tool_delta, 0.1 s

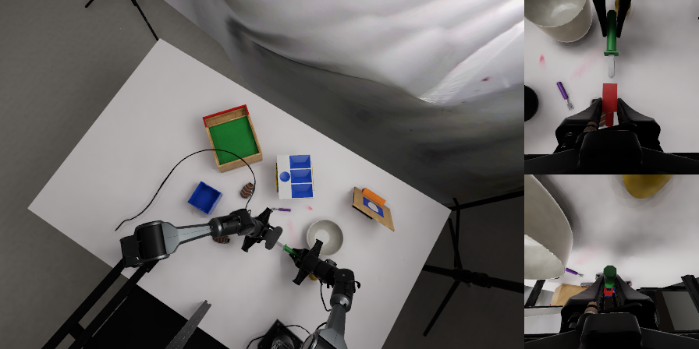R 121 1116 -72, -55 77 33, -53 -1 -85, 17. L 11 1108 0, 32 93 -18, -54 2 -84, 24. Camera 1187, 0 98 19, 100 0 0

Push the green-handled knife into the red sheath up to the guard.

R497498499502500500483 L500500500500500500476
